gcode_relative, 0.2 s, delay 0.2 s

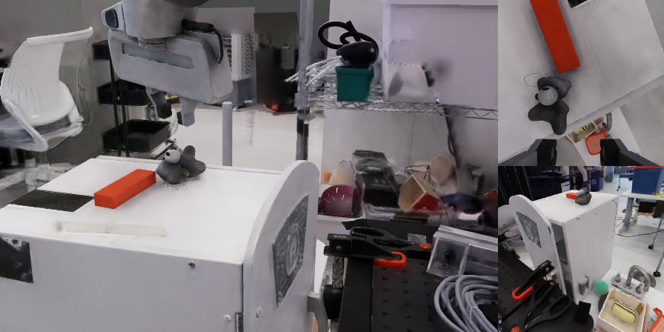R 500 -96 80, -2 -15 -99, 89 -45 5, 33. Camera 215 527 242, 26 -91 -33, -96 -28 0

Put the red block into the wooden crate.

G91 G1 X5.5 Y28.0 Z4.1 A-1.1 B1.1 C4.8 S40.5
